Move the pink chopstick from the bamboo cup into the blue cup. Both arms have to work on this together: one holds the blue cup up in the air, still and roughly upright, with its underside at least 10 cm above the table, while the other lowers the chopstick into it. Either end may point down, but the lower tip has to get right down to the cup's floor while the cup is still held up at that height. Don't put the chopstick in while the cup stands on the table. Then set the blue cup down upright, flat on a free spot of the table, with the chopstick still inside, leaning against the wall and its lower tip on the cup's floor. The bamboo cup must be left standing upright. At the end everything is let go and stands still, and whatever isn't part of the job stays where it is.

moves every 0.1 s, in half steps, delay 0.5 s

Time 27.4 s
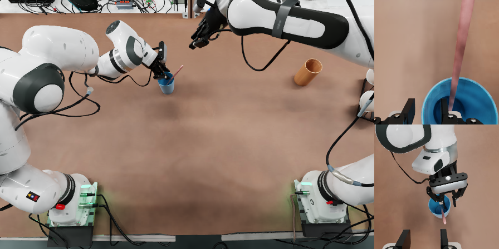C570 R498667391446584504519508598038e613595301 L470742405548588498500498400033e396612322

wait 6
L487480500
L478460499
L459426501
L441398496
L435394486
L433400478495502504500
L447436472494502506500
L464468469493500505500
L477492472493500505500
L484504475493500505500
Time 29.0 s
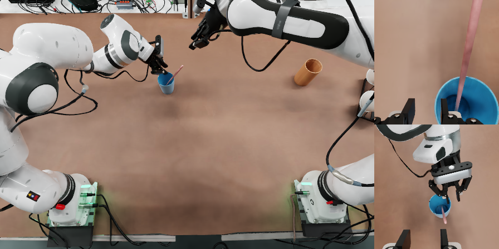C570 R498667390446584503519508598038e613595301 L467733408550587501501500400033e394610320

L486504479494500506500
L487500482494500506500
L488498484495500504500
L490494488
L493494492
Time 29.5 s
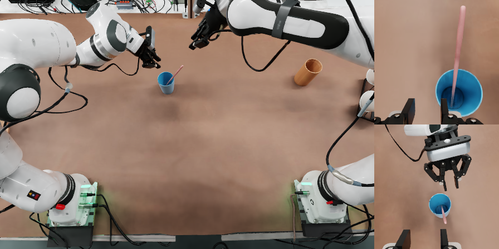C570 R498667390446584503519508598038e613595301 L461723408550586501500500400033e389604314

L496496495
hold
hold
hold
hold
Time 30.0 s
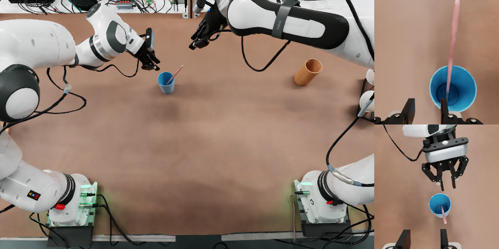C570 R498667390446584503519508598038e613595301 L460723406548587498500498400033e389603314

hold
hold
hold
hold
hold
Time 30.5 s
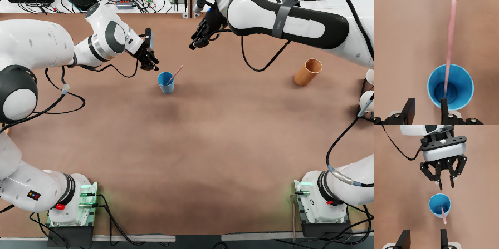C570 R498667391446584504519508598038e613595301 L459723405548588498500498400033e389603313

hold
hold
hold
hold
hold
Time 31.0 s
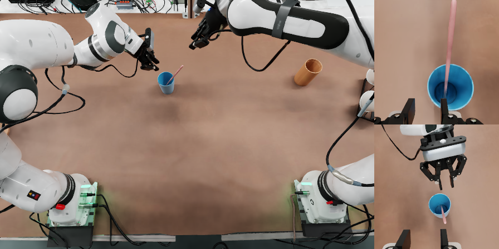C570 R498667391446584504519508598038e613595301 L459723405548588498500498400033e389603313

hold
hold
hold
hold
hold
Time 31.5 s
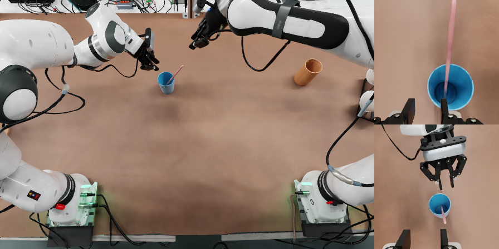C570 R498667391446584504519508598038e613595301 L459723405548588498500498400033e389603313

done
